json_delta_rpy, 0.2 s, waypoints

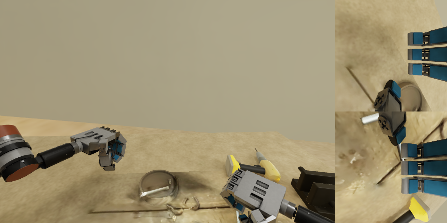R 515 -251 16, 24 -17 -96, -95 -23 -20, 3, tips -98 -75 128, -81 -83 113, -56 -99 109, -31 -114 104. L 635 214 129, 0 1 -100, 100 4 0, 30, tips -100 67 135, -96 110 132, -68 123 129, -39 134 121. Base. Camera 113 0 546, 94 0 -35, 0 -100 0

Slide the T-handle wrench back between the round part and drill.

{"right": {"position": {"x": 30.0, "y": 5.0, "z": 0.0}, "rotation": {"roll": 0.2, "pitch": -0.1, "yaw": 0.5}, "grip": 0.03, "thumb": {"thumb_x": 0.2, "thumb_y": -0.7, "thumb_z": -0.6}, "index": {"index_x": 0.5, "index_y": 0.8, "index_z": -1.0}, "middle": {"middle_x": 0.4, "middle_y": 0.7, "middle_z": -0.8}, "ring": {"ring_x": 0.3, "ring_y": 0.7, "ring_z": -0.8}}, "left": {"position": {"x": 0.8, "y": 0.1, "z": 0.3}, "rotation": {"roll": -0.1, "pitch": 0.0, "yaw": 0.0}, "grip": 0.22, "thumb": {"thumb_x": 0.0, "thumb_y": 0.5, "thumb_z": -0.3}, "index": {"index_x": 0.7, "index_y": -1.2, "index_z": -0.7}, "middle": {"middle_x": 0.6, "middle_y": -1.1, "middle_z": -0.7}, "ring": {"ring_x": 0.6, "ring_y": -1.1, "ring_z": -0.9}}}
